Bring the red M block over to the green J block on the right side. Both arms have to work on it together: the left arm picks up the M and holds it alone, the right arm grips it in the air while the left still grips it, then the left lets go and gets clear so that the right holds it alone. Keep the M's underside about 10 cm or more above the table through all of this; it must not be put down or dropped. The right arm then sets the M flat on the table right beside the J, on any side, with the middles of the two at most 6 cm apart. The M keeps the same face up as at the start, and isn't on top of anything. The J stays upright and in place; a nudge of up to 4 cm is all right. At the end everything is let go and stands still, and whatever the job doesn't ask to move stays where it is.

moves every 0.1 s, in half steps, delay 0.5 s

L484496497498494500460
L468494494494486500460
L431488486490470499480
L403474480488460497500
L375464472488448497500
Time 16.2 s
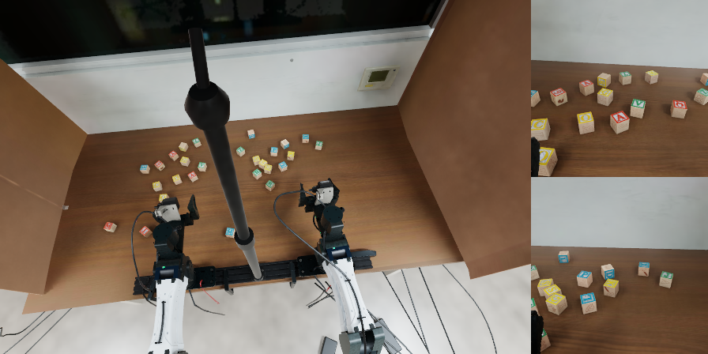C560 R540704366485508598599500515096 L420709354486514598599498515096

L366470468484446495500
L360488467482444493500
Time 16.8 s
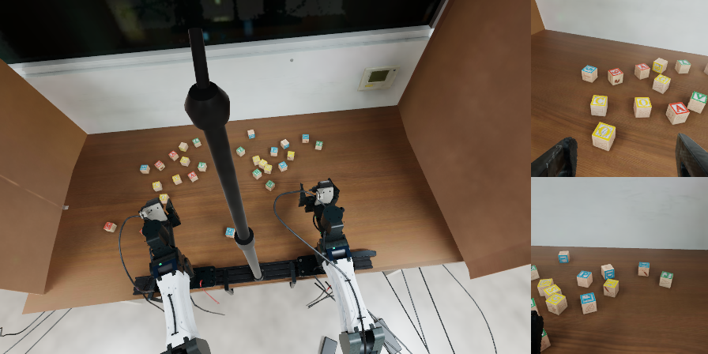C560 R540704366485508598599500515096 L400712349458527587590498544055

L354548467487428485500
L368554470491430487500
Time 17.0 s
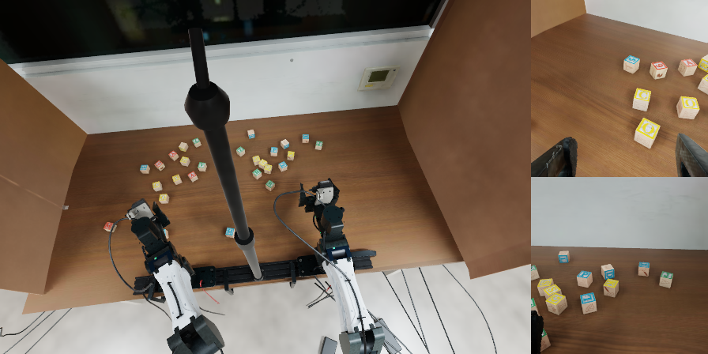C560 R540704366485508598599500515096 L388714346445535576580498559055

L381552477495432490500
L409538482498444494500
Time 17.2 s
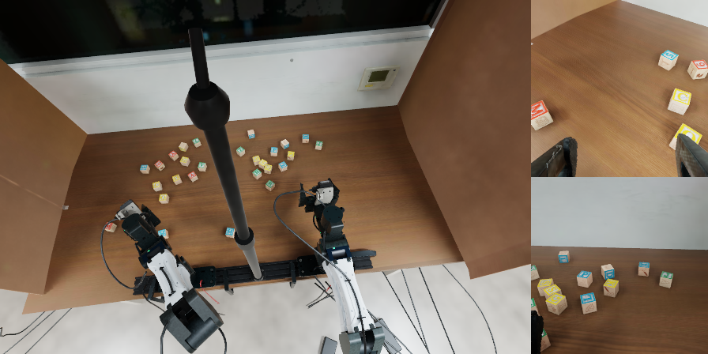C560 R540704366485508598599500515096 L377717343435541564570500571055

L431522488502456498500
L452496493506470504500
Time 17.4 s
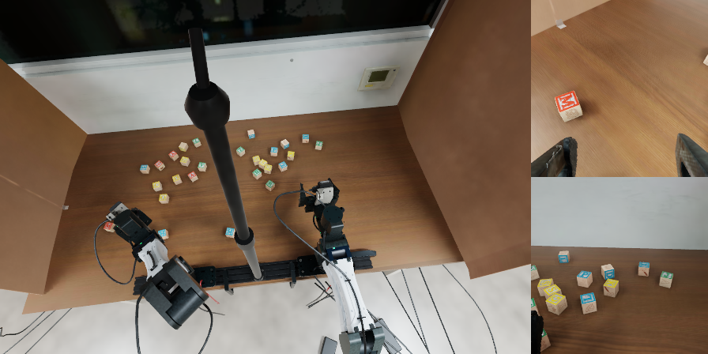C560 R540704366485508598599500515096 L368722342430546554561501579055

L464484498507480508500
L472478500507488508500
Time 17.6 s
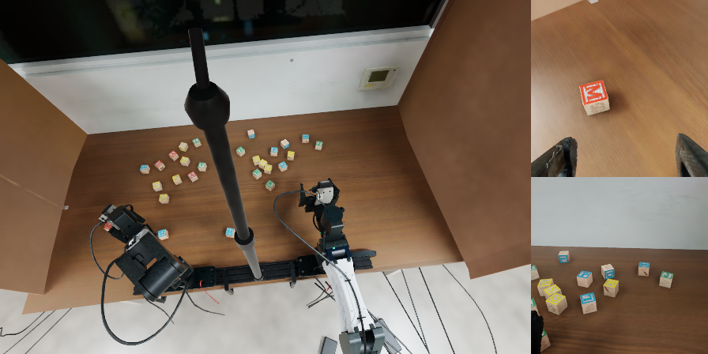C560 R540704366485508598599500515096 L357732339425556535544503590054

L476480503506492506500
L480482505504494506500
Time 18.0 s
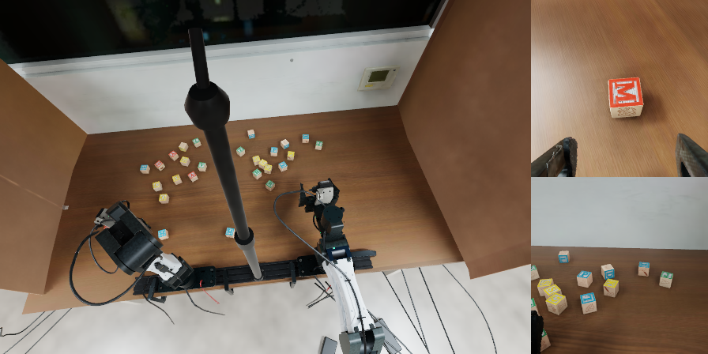C560 R540704366485508598599500515096 L349739337423561518526505596054

L490490501
L494494500
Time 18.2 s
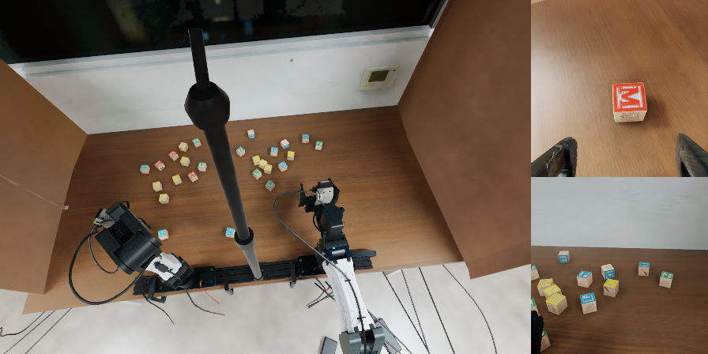C560 R540704366485508598599500515096 L349738337422560517524504597054

L498498502
L498498502
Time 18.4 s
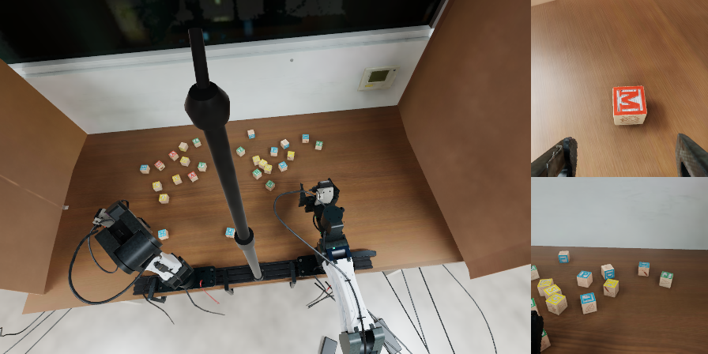C560 R540704366485508598599500515096 L348738337421559517523504597054

hold
L490506505
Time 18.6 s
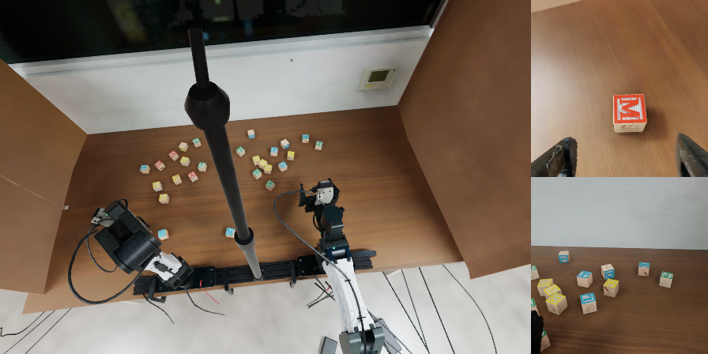C560 R540704366485508598599500515096 L347737337420558516522503597054

L481514511
L473536514
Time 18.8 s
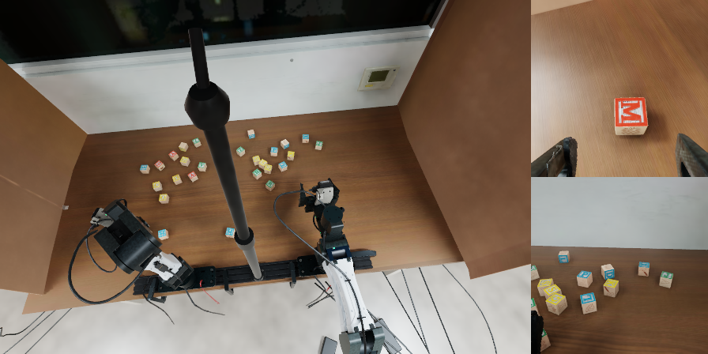C560 R540704366485508598599500515096 L346736337420558516522503598054

L471552516
L479564513
L489566509496504496500
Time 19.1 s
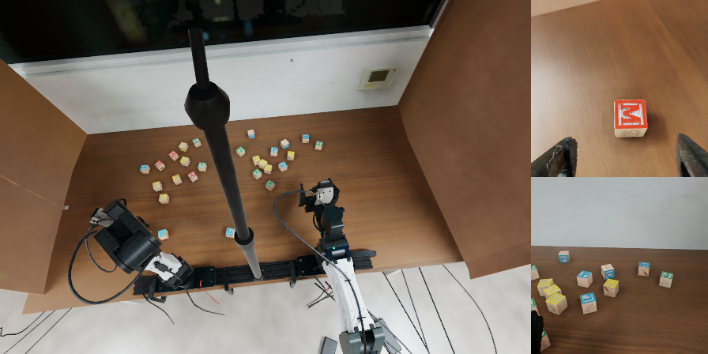C560 R540704366485508598599500515096 L346736337420557516522502598054

L498552506496504496500
L502542502496504496500
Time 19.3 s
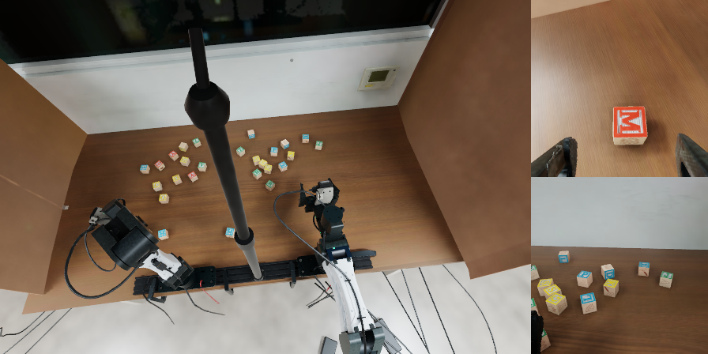C560 R540704366485508598599500515096 L343737338419556516521502598054

L504524502498504498500
L504514502498506498500
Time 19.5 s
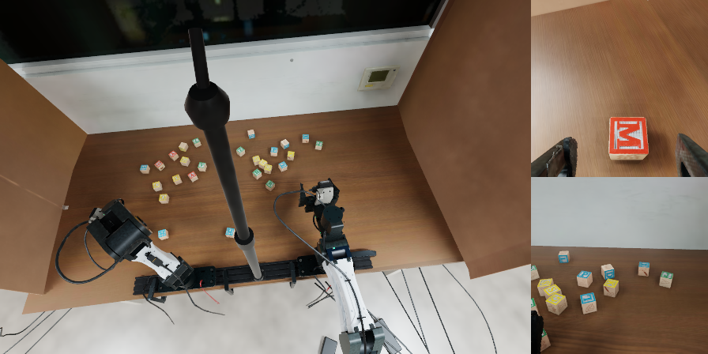C560 R540704366485508598599500515096 L340741339418556515520501598054

L506508502498506498500
L506506502496506498500
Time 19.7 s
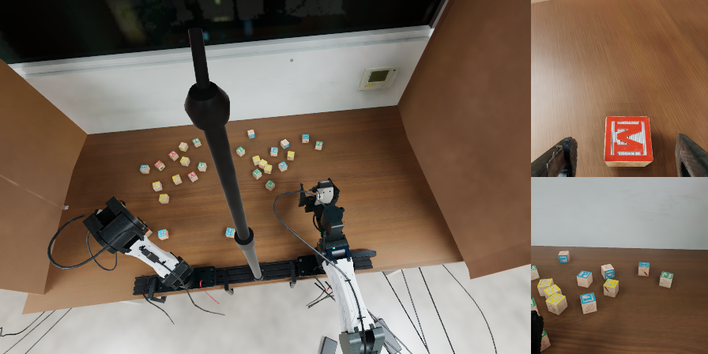C560 R540704366485508598599500515096 L339746340419556515519501598054

L508508502496506498500
L506508502496506498500
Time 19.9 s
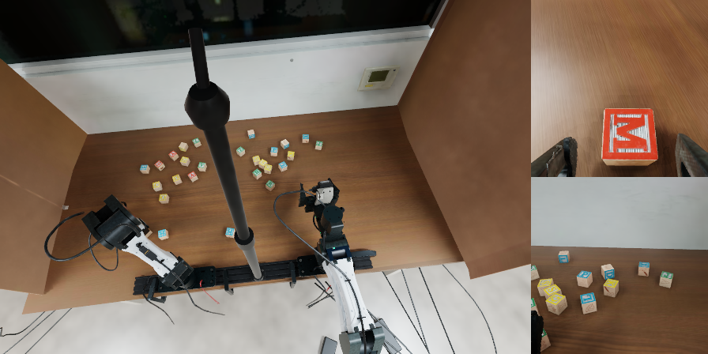C560 R540704366485508598599500515096 L339749340419557515519502598054

L506508502
L506506500
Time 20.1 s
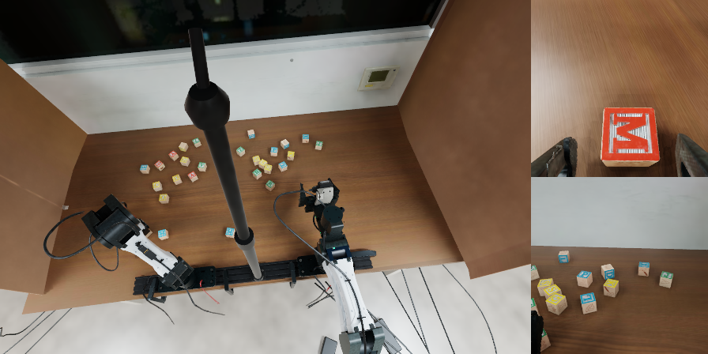C560 R540704366485508598599500515096 L339749340419556515519501598054

L504504500
L504504498
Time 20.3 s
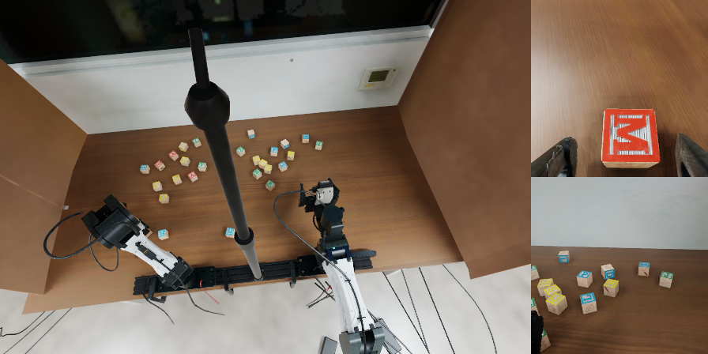C560 R540704366485508598599500515096 L338749340419556515519502598054

L504502498
L504502498
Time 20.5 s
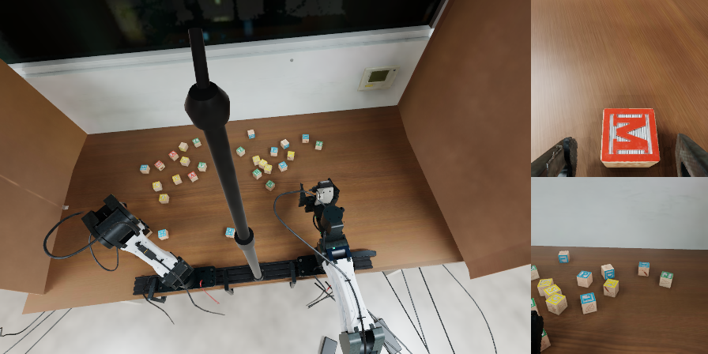C560 R540704366485508598599500515096 L339750340419556515520502598054

L504502496
L504504498
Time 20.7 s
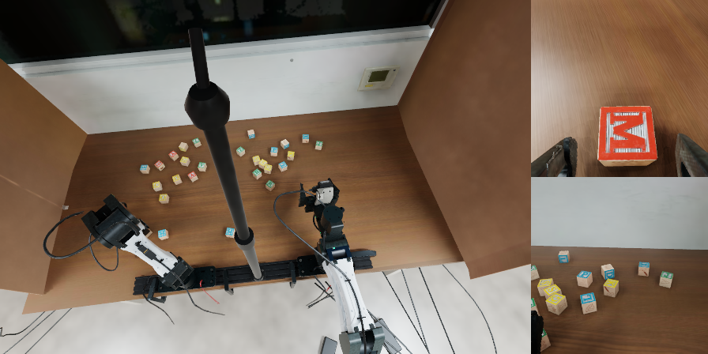C560 R540704366485508598599500515096 L339750340419557516521503598054

L504502498
L504502498
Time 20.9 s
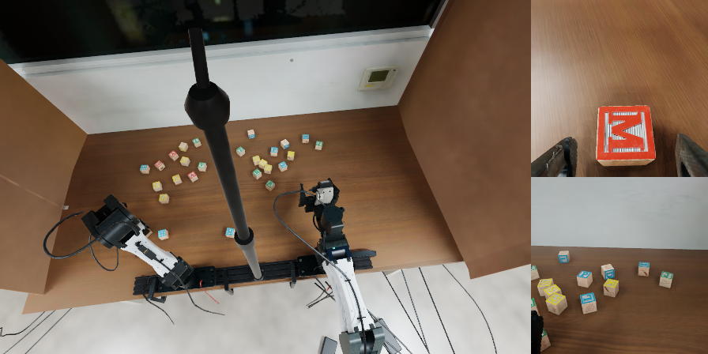C560 R540704366485508598599500515096 L339750340419557516522503598054

L504502498
L504502498
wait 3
R500500500500500500460 L500500500502500500460
R500500500500500500460 L500500500502498500460
R500500500500500500479 L500500500500498500467
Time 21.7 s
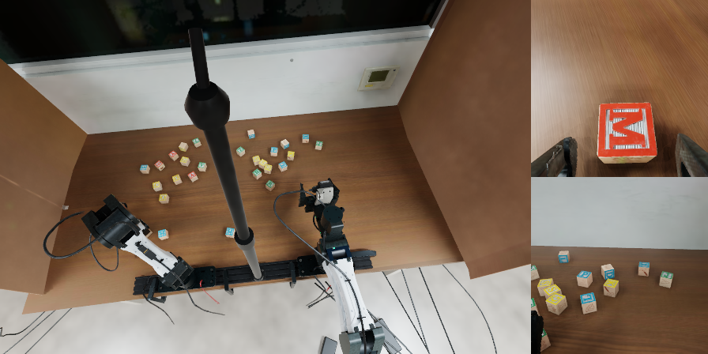C560 R540704366485508598599500515096 L339750340420557516522503598054

L500498502500500500472
L498498500500498500472
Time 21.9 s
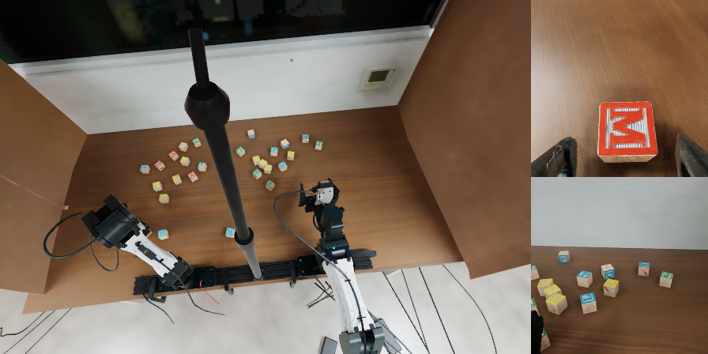C560 R540704366485508598599500515096 L339750340420557516522503598054

L498498500500498500472
hold
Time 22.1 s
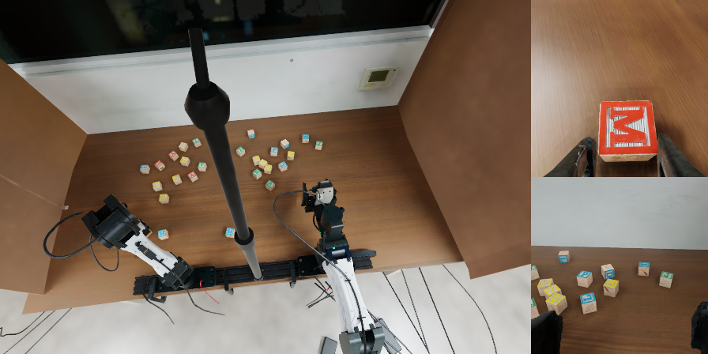C560 R540704366485508598599500515075 L339750340420557516522503598033

hold
hold
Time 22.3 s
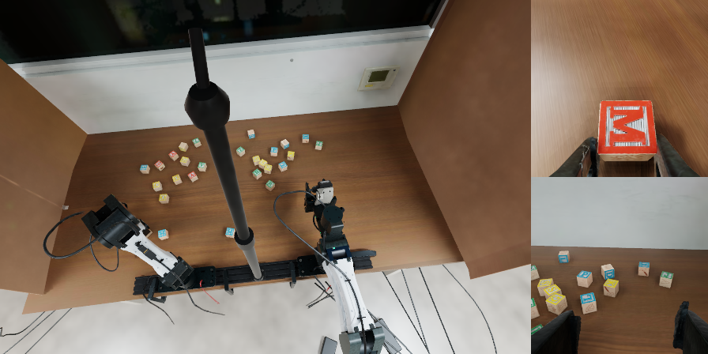C560 R540704366485508598599500515055 L339750340420557516522503598029

hold
hold
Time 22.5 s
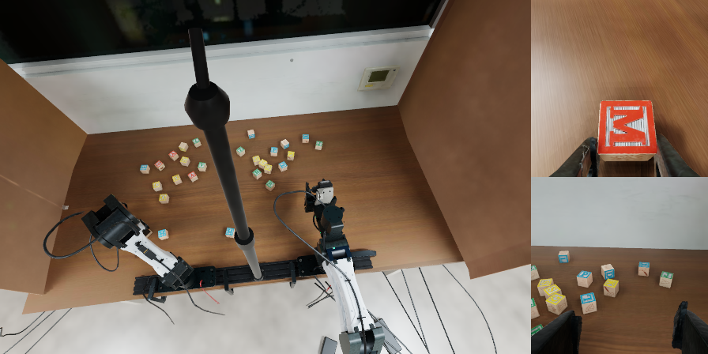C560 R540704366485508598599500515054 L339750340420557516522503598029

hold
L498480500
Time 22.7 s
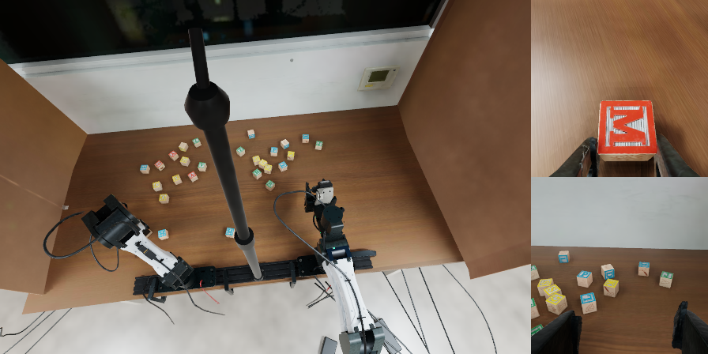C560 R540704366485508598599500515054 L339750340420557516522503598029

L500462500
L504420504502504502490
L503378512506508506490
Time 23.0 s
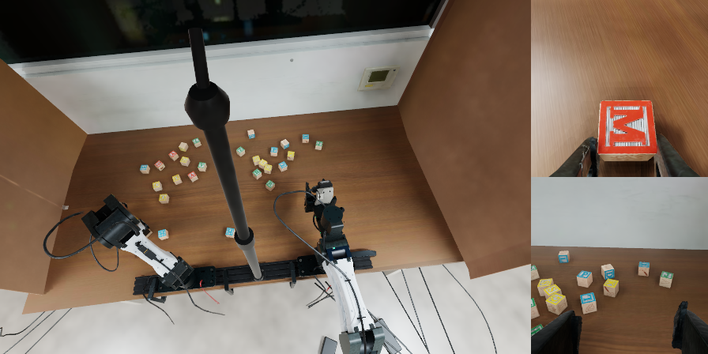C560 R540704366485508598599500515054 L339750340420558516521503598029

L518336533513528513490
L537322552515548515490
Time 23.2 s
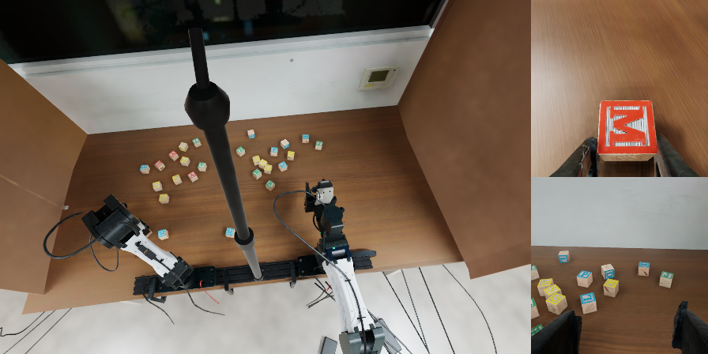C560 R540704366485508598599500515054 L339750340420558515521503598029

L574350567513570513490
L601380580511584511490
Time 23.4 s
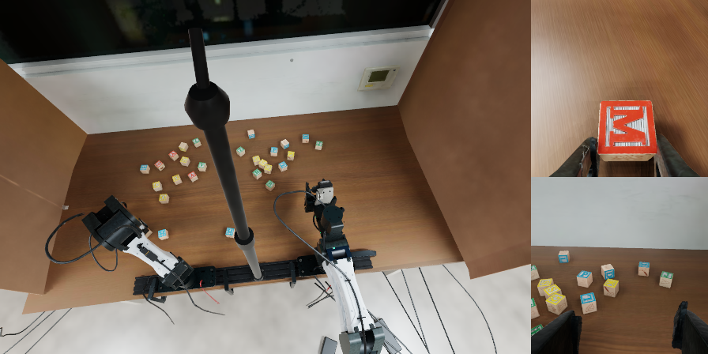C560 R540704366485508598599500515054 L341750338422562513521506598029

R494500502498494500500 L623418586510594507490
R488498505496490500500 L637444585508598504490
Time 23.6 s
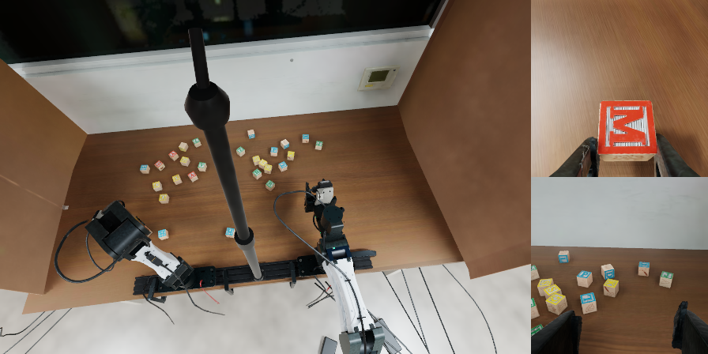C560 R540704366485508598599500515054 L343742336424564512522507597029

R473496510494478498500 L645468579506602504490
R461488514494470498500 L650484573504604502490
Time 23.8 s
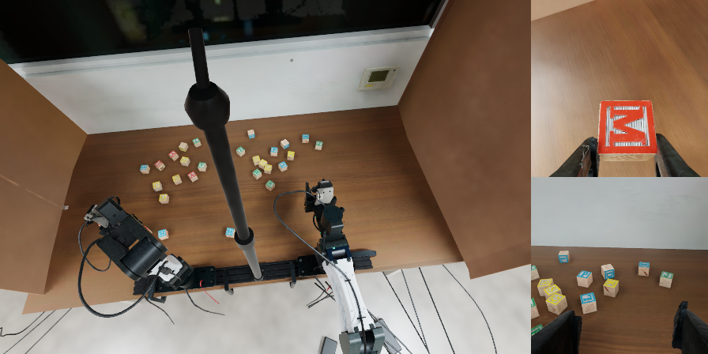C560 R540704366485508598599500515054 L347729338424562521530505595029

R445482519492454496500 L652492567504606502490
R430470524492442496500 L652492565504608502490
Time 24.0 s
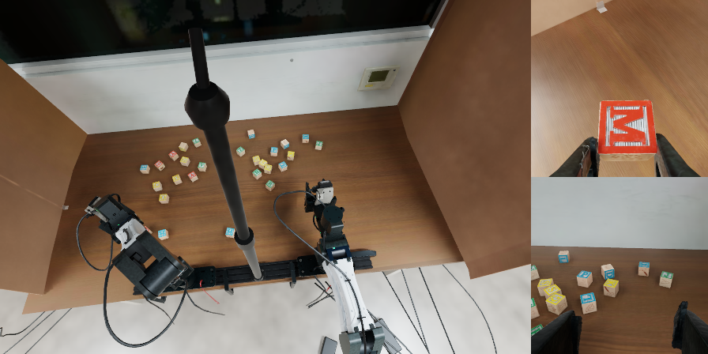C560 R540704366485508598599500515054 L353722341427560533543503590029

R418466529491432491500 L655492562506610504490
R408468528493426492500 L653488561510610505490
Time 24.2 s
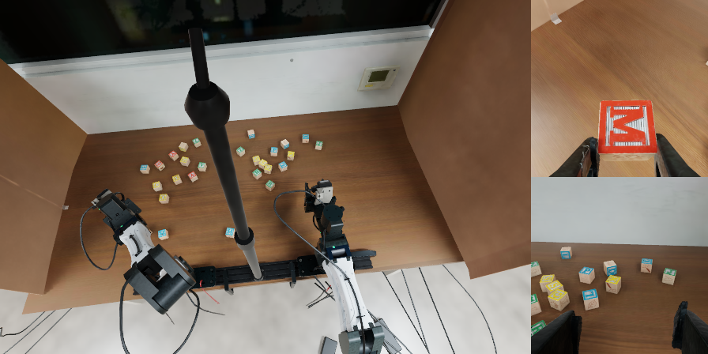C560 R539705367482511598598501518054 L365715348439559553566502575029

R408466528497422490500 L651482561512610505490
R410466529499422488500 L647476559514610503490
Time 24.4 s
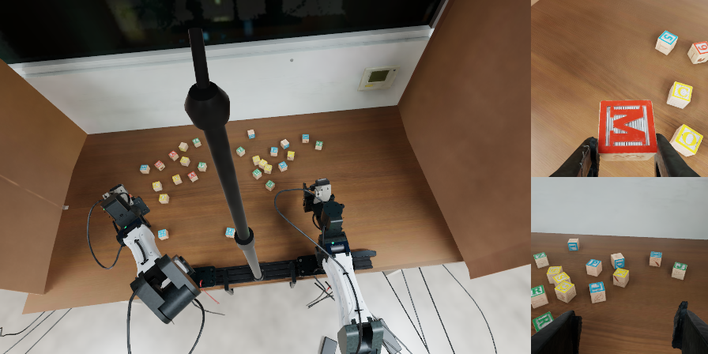C560 R537708368476516596597501524054 L376714353453560565582501557029

R414466529503422486500 L645470557518608503490
R414470529505422486500 L645470555520606501490
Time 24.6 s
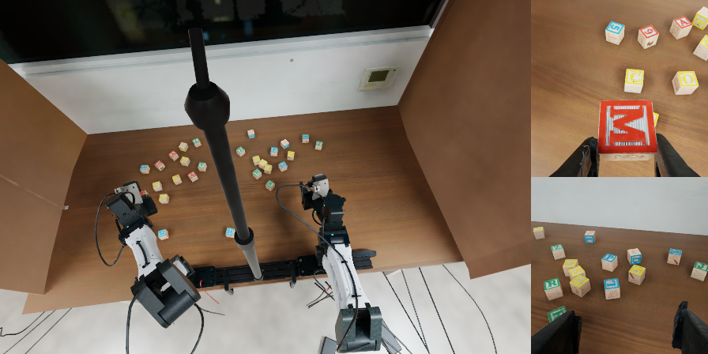C560 R533708371465521591593503536054 L387715357472561574594500535029

R414470529509420487500 L649472551520606499490
R414472529513420487500 L647472549520604499490
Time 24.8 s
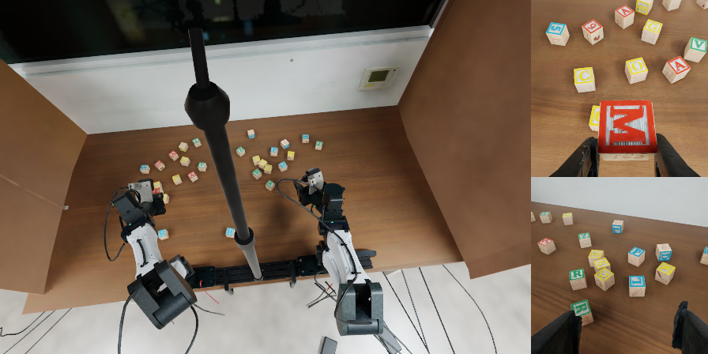C560 R526709374450528582586504551054 L399717361493562578600499510029

R414474529517420487500 L649472549520600497490
R416476529521420487500 L649474549522598495490
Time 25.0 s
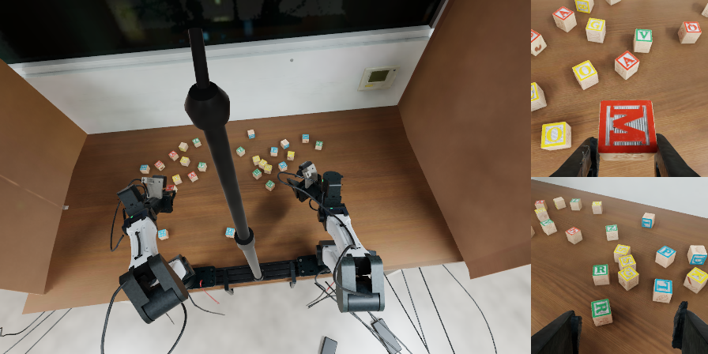C560 R520710377437535569575507565054 L410718364514563576599498484029

R418478529525424489500 L655476550522594493490
R422480527529426492500 L657478550521590491490
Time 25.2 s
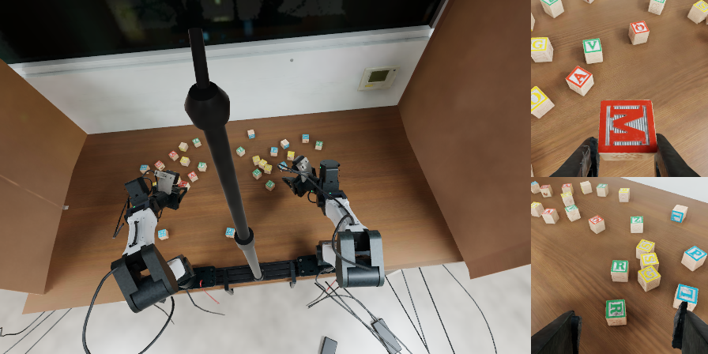C560 R514711379427541554563509577054 L421718368534563570591496459029

R431482522528436496500 L650478545521578491490
R439482518528444498500 L640478541521568489490
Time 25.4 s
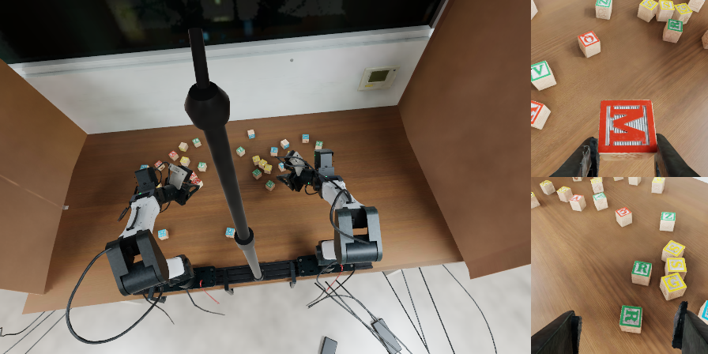C560 R508712381420546537547512588054 L433718371552563558577495437029

R455484513526456502500 L608480531519548489490
R465484512522466503500 L583482525515536487490
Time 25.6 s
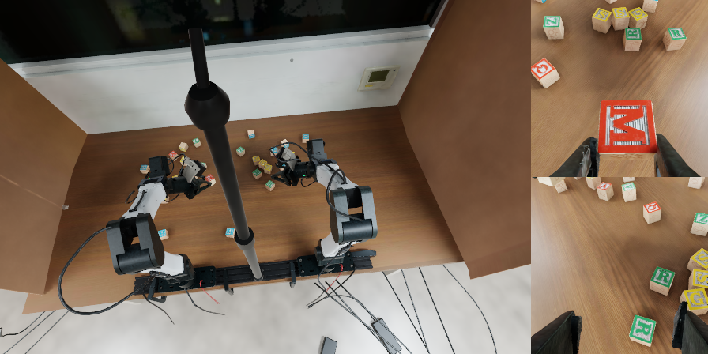C560 R502713382416551519530513595054 L445718375565563543559494420029

R477486509518480503500 L547484515511520489490
R483486509514488505500 L529484510509514489490
